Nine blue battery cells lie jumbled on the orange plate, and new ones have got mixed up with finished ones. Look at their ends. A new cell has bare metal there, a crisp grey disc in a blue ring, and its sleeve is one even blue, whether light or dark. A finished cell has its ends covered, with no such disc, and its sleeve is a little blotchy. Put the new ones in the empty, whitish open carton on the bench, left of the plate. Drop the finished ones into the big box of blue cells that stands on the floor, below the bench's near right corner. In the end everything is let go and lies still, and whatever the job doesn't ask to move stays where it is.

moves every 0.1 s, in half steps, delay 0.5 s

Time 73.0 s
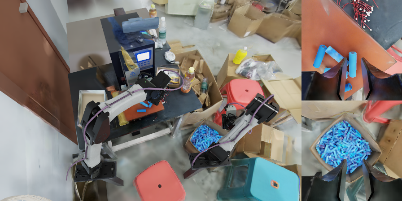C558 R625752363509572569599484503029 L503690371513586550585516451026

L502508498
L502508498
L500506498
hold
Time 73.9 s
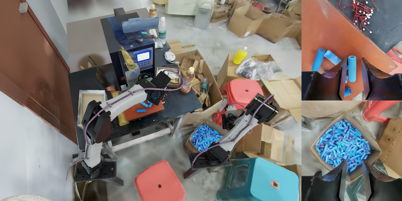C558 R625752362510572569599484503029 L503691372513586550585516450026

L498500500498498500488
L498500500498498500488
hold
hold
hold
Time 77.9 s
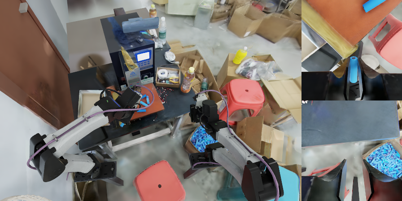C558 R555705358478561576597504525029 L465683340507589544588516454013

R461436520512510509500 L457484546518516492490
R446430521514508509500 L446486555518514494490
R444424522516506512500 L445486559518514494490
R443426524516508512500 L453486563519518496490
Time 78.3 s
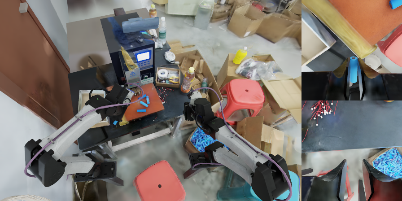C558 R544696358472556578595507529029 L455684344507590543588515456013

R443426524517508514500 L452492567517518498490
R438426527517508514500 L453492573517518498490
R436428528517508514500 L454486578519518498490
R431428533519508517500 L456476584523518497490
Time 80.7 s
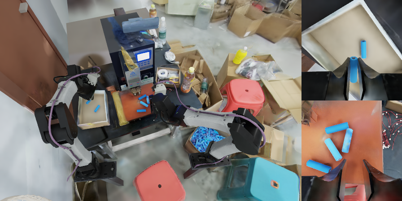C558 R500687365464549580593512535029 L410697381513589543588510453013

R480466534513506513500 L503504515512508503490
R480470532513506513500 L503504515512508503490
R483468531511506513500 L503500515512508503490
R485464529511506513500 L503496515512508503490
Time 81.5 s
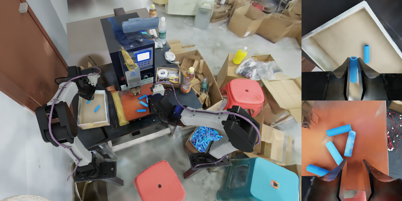C558 R498689366464548580593512535029 L409699383513588545587511453013

R490462526512506511500 L502488509510504502490
R493470521508504508500 L503486507508502502490
R497482512505502505500 L503482505506502501490
R501496504 L502482502
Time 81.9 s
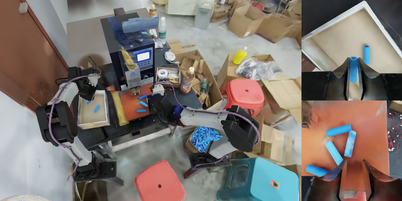C558 R497689366464548580593513535029 L409700384513588546587512452013

L502484500
R502504498 L502486500
R504506499 L502490500
R502506498
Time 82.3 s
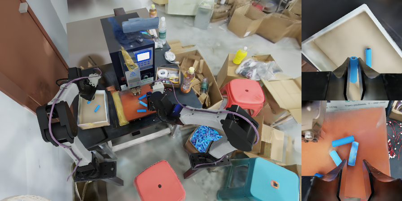C558 R495684370463542583593517533029 L409701385514587548586514451013

R502506498
R503506497
R503506497
R503506497
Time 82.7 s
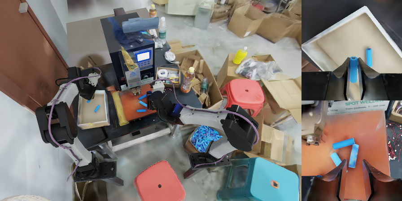C558 R495684370463541583593517533029 L409699385514586550586515451013

R503504497
R500510500500506498500 L500516500
R497514503500512498500 L500530500
R494516507500524498500 L500548500
R488512509500532502500 L498564498
R485496505501526506500 L498556500
R493502505499522504500 L499554504
R502508502498520502500 L498556508
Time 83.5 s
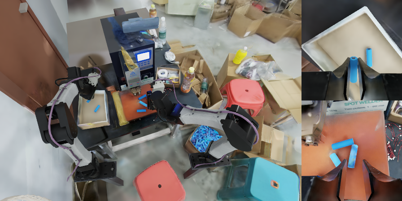C558 R496686371467542584594514530029 L409699385513586550586515451013

R498508500498514500500 L499556504
R497512497496510499500 L500560500
R497510497496506499500 L500558500
R495508497 L500554498
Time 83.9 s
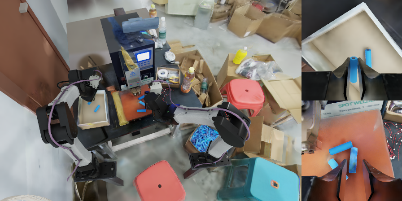C558 R494686373474540588597515521029 L409703385513585550586516451013

R495510497 L501554496494500499490
R494510499 L501554496494500499490
R494512501 L501556496494500499490
R493510505 L501556496494500499490
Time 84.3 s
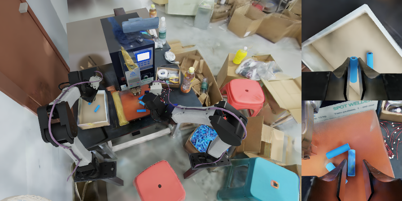C558 R494688374479540589597516516029 L409706385513585552586517451013

R493506503 L501556496492500498490
R492506500 L501556496492500498490
R492506498 L501550494492500498490
R492506498 L501546494494500499490
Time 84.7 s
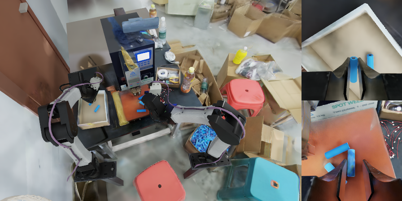C558 R494689374480541589598515516029 L409708386513584552586517451013

R492506498 L502542492494500499514
R492506498 L502542492494500499514
R495506497 L502540492494500499512
R497506497 L502538492492500498500
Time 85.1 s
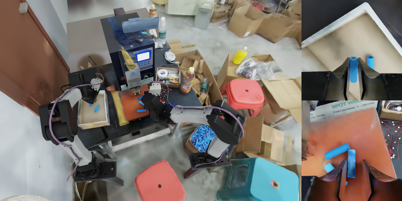C558 R494689374480541589598515516029 L409710386513585552586517451013

R500506498 L502534492492500498500
R501506496 L501522496
R501506496 L500510498
R501506496
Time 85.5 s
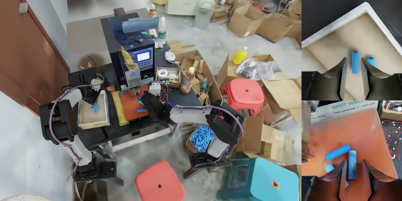C558 R493689375480540589598516515029 L409711386513584552586517451026

R501506496
R501506496
R501506496
R501506496
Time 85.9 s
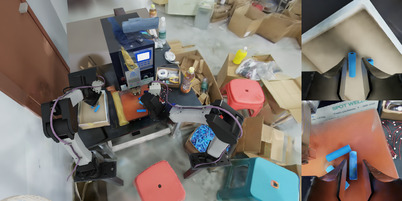C558 R493689375480540589598517514029 L409715385514586549586515451026

R501506496498498498472
R501506496498498498472
R501506496498498498486
R502506498500498498488
R502504498500498498488
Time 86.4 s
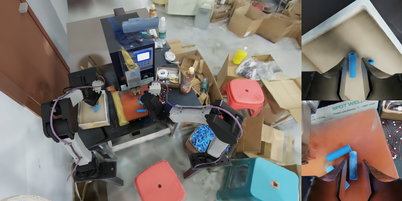C558 R493689375480540589598517514029 L409715385514586550586515451026

R502504498500498498488
R502504498
R502504498
R502504498
R502504498
R502504498
R502504498
R502504498
R502504498
R502504498
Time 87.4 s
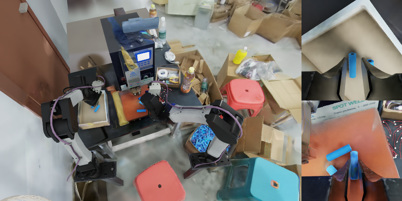C558 R493689375480541589598517514014 L409715385514586550586515451026

R502504498
R504504499
R504504499
R502504498
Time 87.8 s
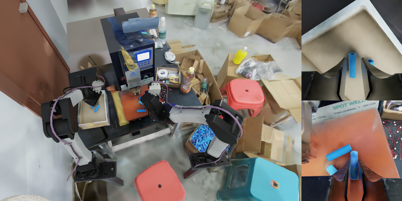C558 R493689375480540589598516515013 L409715385514586550586515451026

R507492495 L500490498
R508480494 L500482498
R520464484 L500462498
R530446476 L502442500
R550440462498502500490 L503410503
R559434456501504504490 L507384506508498502500
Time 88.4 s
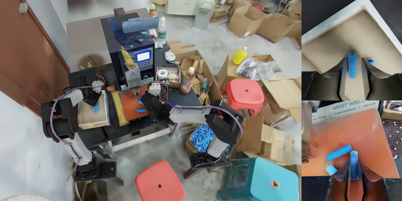C558 R493689375480540589598516515013 L409715385514586550586515451026

R564442451500508508490 L517370496510496500500
R568452452502510511490 L528364486513492499500
R570464454501514513490 L540380478513488497500
R575474458499518512490 L543398475513484495500
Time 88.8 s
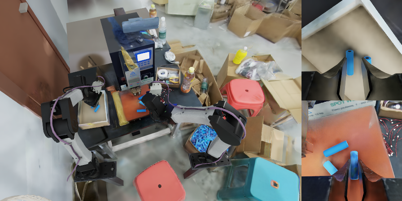C558 R497688371481544588598513515013 L410714384514588546586512450026

R577478466499522512490 L541416472513480495513
R580480473501524513490 L540428468512476494513
R583488478501526513490 L540444460510472494508
R586494485499526512490 L540450460511472496500
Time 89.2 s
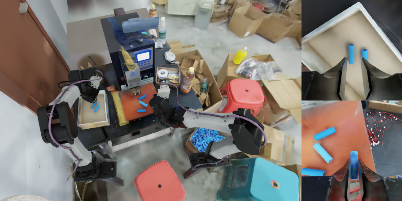C558 R509686361481547586598512515013 L414698382515585550586513451026

R586498493499528514490 L538452461513470497510
R586502499499528514490 L536450467515470495510
R584508503499528514490 L535448471517468496506
R578510501497524514490 L534448475519468496500
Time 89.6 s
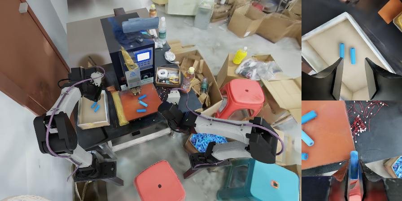C558 R520688355485551585599513510013 L421691379516582554589511456039

R573512504497522514490 L534446477521466497510
R570514508497520514490 L532446478524466495510
R568516509499518514490 L531444480524466495506
R563518510499516512490 L531444482526466494500
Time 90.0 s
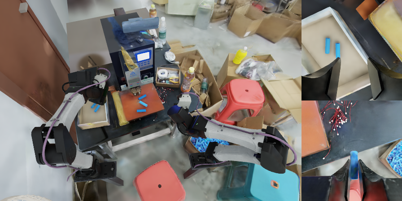C558 R534693352494554584599513499013 L430688372515581556593508464048

R560516516499514512490 L532446485526464494509
R555512521501512513490 L531448482526464494509
R551508528505510513490 L530448484527462492506
R546506533508508512490 L529448482527462492500
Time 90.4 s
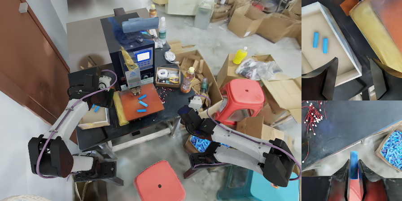C558 R548701352503560580598515486013 L439685366512579560596506472058

R544502539511506513490 L529448482525462491505
R545500545514506511490 L527450480525462491505
R547500548514506509490 L526454477522464493500
R548502550515504507490 L524454477520464492500
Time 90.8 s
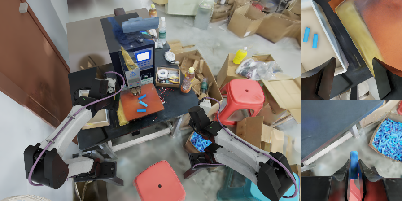C558 R561711350511567573595513473013 L447682361509576565598505481067

R551502555515504507490 L524452477520466494500
R556498560517504506490 L527450481520468494500
R559496565520504503490 L530448486520472494500
R563496568522504501490 L533452491517476496500
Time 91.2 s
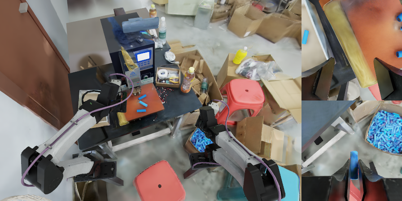C558 R572719350515572567592515463014 L457679357506572570599502489072

R568496569523504497490 L534462493515478497500
R574496572524506495490 L536466496515480499500
R579494576524506493490 L536472502515480499500
R586492581524506493490 L537478507515482497500
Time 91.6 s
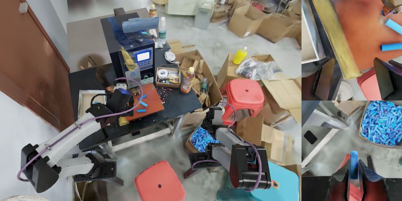C558 R583729349518580557587514454014 L466677351503569572600500496072

R594488591525506489490 L534482512515482497500
R601490595525506487490 L529482515515484497500
R601496587525506487490 L526480520517486498500
R603502577522506486490 L524478522517486496500
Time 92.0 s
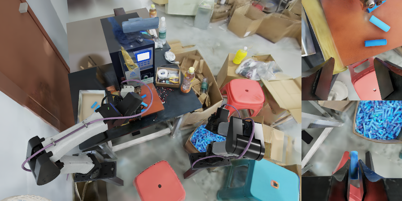C558 R591737347518584551584514448014 L474678349501569572600501498072

R602502573522502486490 L521476525517488496500
R600502572522500486490 L520474527520488494500
R579490565522498486490 L516466528520488492500
R571488559520498486490 L514464528521490490500
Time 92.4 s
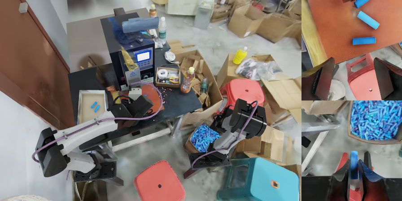C558 R601743351520585549580515442014 L481682348499570571600502499072

R568490554520498486490 L514466530521490490500
R562488551517500488490 L512466529520490492500
R563488549517500488490 L508470528520490494500
R560484551517498488490 L505474530518490494500
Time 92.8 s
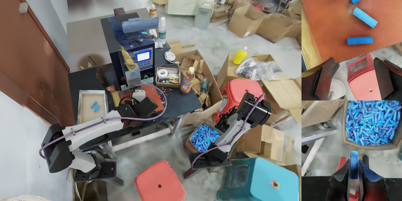C558 R611749354521585548578515440014 L483685348497571570600504500072

R557484548517500488490 L504470528518490494500
R553484545517500489490 L500474527517490496500
R552484543517500489490 L498476526517490496500
R549482544517500489490 L498476526517490496500
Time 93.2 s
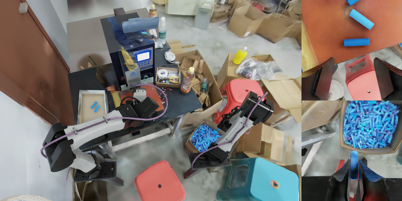C558 R615751355521585549579515440014 L484686349498571571600502501072

R549482544515500487490 L496480526517490498500
R549482544515500487490 L495484523515492499500
R552484543515500487490 L492486525515492499500
R554484541515500489490 L490488524515490499500
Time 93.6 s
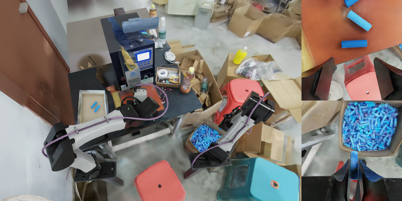C558 R618753356521584550579515441014 L485686350499570572600501501072

R554484541515500489490 L490490526514490501500
R552484543515500489490 L490490526514492501500
R544482539515500489490 L488488526514492501500
R539482536515500489490 L488484524514492501500
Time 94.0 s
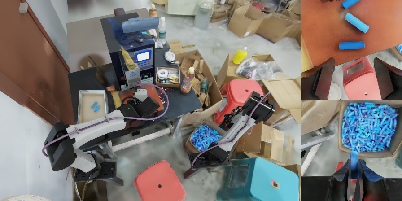C558 R619754357521584550579515441014 L486686350500569572600500501072

R539478536515500489490 L489480522515492499500
R539478536515502489490 L489480520514492501500
R539478536514502491490 L489480520512492501500
R539478536514502491490 L489480520512492501500
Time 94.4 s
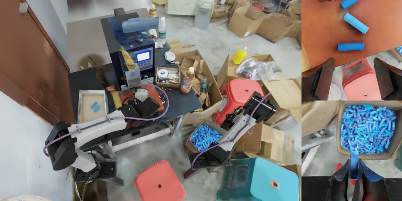C558 R621755358521584550579515441014 L486687351500569572600500501072

R534480532512502491490 L489480520512492501500
R521486523510500494490 L493482515510494500500
R509494512 L496486509508496500500
R503498505 L497490505
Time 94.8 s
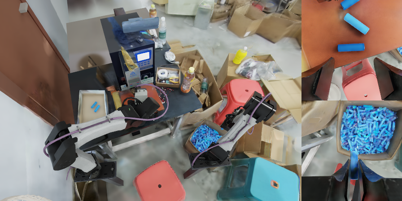C558 R622755358522583551580515441014 L486687351500569573600499501072

L500492502
L500494500
L500496498
L500496498
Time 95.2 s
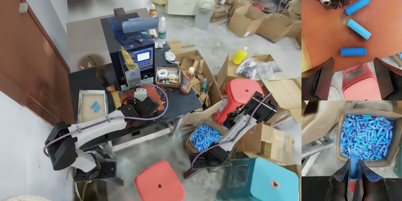C558 R626753362525579556580516442014 L485686354497565576600500504072

L500496498
L500496498
L500496498
L500496498
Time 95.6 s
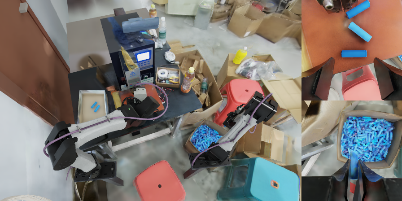C558 R626753362525579556580516442014 L485685354497564577600500505072

L500496498
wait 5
R500500500498500500516 L502508502
R500500500498500500516 L503514507
R500500500498500500513 L504520509
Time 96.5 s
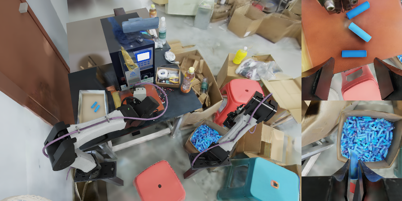C558 R626753362525579556580516442014 L485685354497564577600499505072

R497502497 L504526511
R497502495 L504528511
R497502495 L504530511
R497502495 L504532511
R497502495 L502536509495502503500
R497502495 L502538509493502503500
